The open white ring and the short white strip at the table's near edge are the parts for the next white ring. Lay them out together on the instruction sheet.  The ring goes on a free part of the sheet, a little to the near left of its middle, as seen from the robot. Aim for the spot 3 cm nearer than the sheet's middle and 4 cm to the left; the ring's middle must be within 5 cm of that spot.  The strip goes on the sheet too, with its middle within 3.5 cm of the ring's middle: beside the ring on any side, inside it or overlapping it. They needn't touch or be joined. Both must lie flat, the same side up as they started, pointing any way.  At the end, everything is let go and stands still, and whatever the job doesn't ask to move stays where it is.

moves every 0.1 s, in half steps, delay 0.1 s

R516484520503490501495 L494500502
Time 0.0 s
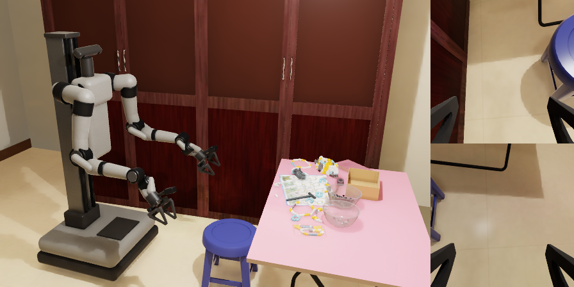C520 R447724643563567461467477408089e342670694 L497724774573567487466520408089e384670805

R533464543506478500495 L489500504
R534460541506478500500 L489500504
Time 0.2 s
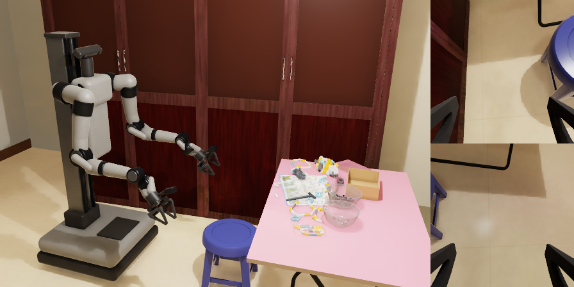C520 R449723647564569466473479406084e342670693 L497723774574566487466519408089e383670805

R535456536504480499493 L484504508
R536458544507478502493 L480502509
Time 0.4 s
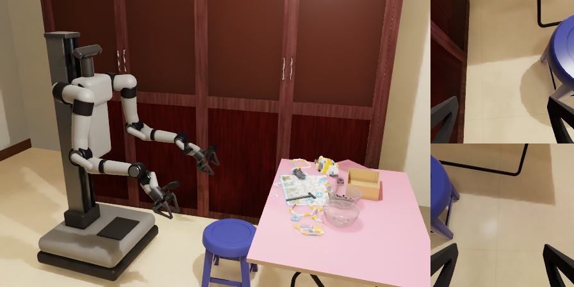C520 R452720649566569470477480405083e342669691 L496723774574566487466520408089e382671805

R542456555509474501500 L478502510e474512499
R543448548506474500493 L475504513e470514498
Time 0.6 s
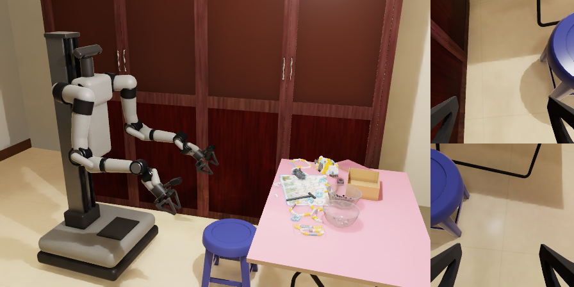C520 R455717654567570478485483403077e343668689 L494723775574566487466520408089e380671806

R541450549506474500493 L471506513
R538454552509474501500 L470504505
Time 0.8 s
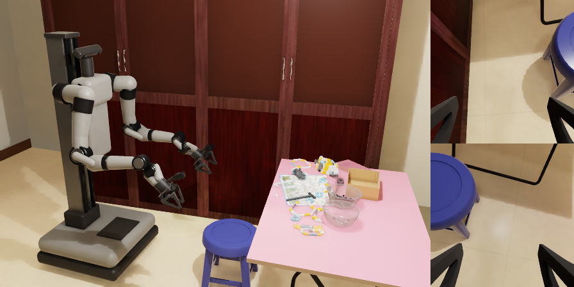C520 R459712658569571485493486401072e345666687 L492723777574566488467520408089e378672806

R540452551509474501493 L470504507
R540450549506472500493 L472504510
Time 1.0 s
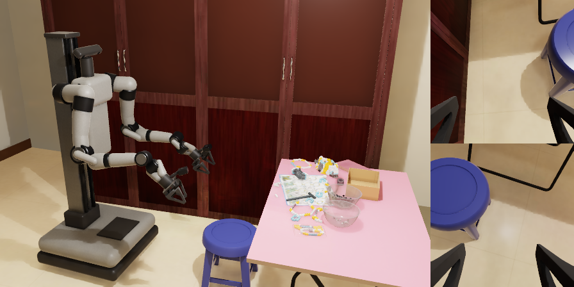C520 R462708664570572494502489401068e347663685 L489723777574566487467520408089e375673807

R540450549506474500500 L473504512
R537452548507474502493 L474504512
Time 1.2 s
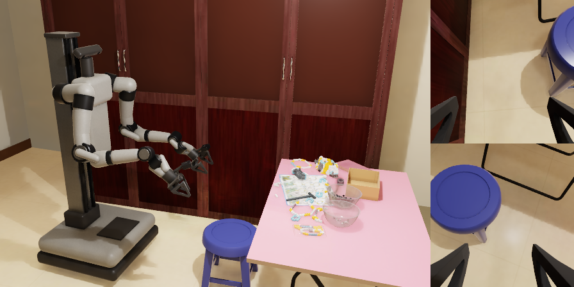C520 R467703669570571502511492401062e350661682 L487723778574566488467520408089e373674808

R534458547507476502493 L478504510
R530462542504478500500 L482502509e478506498
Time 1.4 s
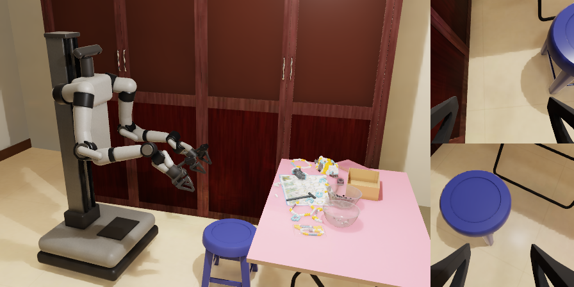C520 R470699674569571510520494402057e353658681 L485723779574566488467520408089e370674809

R523472532504484500500 L487502505e483506494
R519478529504486500495 L488504502
